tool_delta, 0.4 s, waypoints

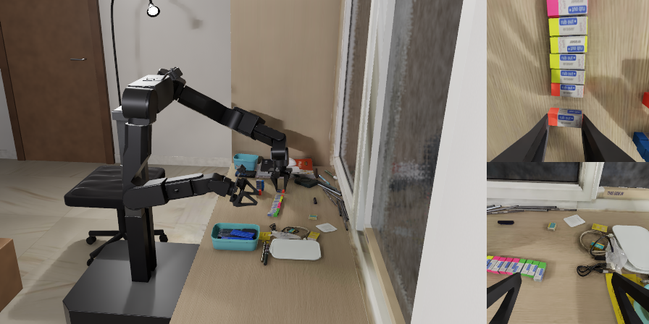R 45 708 1538, 94 34 -10, -9 -3 -100, 99. L 169 784 1795, 5 98 -17, -97 9 23, 34. Camera 813, 0 34 94, 100 0 0

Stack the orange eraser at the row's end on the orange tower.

R499502500 L508529465502501500490
